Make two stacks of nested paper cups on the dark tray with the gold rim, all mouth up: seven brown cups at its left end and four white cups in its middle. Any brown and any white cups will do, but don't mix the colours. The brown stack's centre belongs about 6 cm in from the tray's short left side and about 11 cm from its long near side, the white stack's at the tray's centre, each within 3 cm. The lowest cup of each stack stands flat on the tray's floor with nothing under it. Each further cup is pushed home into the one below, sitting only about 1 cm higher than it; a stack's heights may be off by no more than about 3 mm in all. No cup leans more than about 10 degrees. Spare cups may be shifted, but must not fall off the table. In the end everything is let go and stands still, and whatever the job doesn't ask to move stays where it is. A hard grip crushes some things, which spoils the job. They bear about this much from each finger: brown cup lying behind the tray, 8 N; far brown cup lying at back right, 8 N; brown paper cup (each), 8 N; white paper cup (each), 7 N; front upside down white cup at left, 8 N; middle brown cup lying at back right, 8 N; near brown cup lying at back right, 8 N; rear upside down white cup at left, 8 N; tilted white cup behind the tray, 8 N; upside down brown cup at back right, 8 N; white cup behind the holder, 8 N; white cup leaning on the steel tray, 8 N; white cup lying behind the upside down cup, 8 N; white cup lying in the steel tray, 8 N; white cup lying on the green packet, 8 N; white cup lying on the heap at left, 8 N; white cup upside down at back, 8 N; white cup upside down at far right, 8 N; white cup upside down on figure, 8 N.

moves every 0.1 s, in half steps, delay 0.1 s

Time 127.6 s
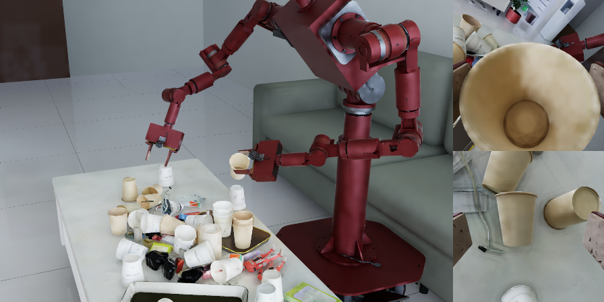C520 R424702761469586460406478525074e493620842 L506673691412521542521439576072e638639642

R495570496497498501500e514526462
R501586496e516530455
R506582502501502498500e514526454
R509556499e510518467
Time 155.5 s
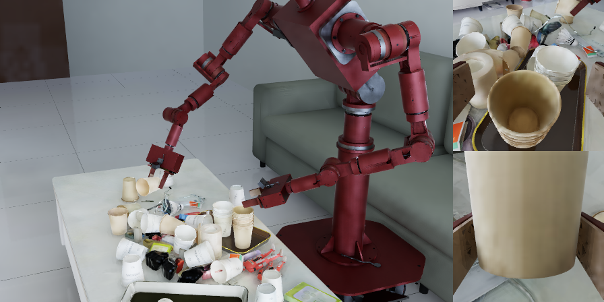C520 R425716739464585462419491558055e490623819 L514695660415541532532494594073e642638626

R499476502
R500476500
R500474500
R499484502
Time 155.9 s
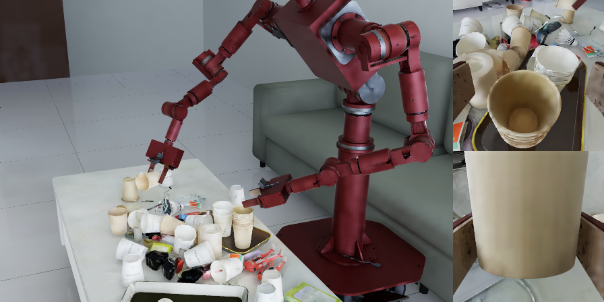C520 R425711739464585462419491558055e489622821 L514695660415541532532494594073e642638626

hold
hold
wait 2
R502500494497498501500e500500500
R508498479496492505500e502502501
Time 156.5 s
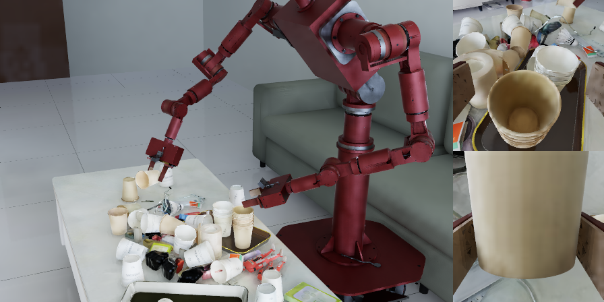C520 R425709739463585461419491558055e488621823 L514695660415541532532494594073e642638626

R518494462492486510500e504504499
R529490444486480514500e508506503
R540486431483476517500e508506501
R554480422480474520500e510508502
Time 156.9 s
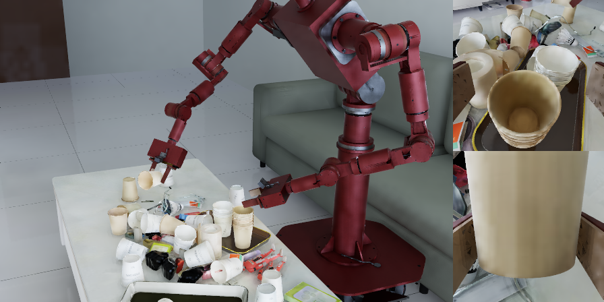C520 R428707730461578451414488549055e489622823 L514695660415541532532494594073e642638626

R564472417477470523500e512508502
R577464417474468525500e512508502
R586458423472472524500e511508504
R591450426470474525500e512508502
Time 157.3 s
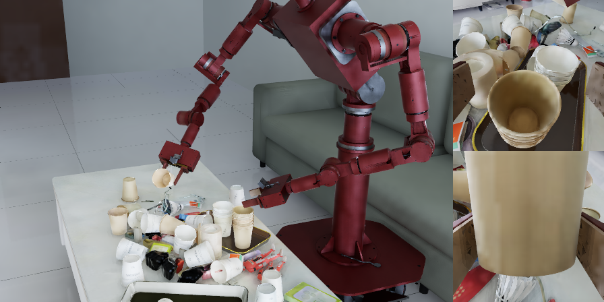C520 R443700712462560430408478532055e492623824 L514695660415541532532494594073e642638626

R595444437470474525500e512508502
R599440449468478523500e509506503
R595438460469482516500e509506503
R586440474472486518500e509506503
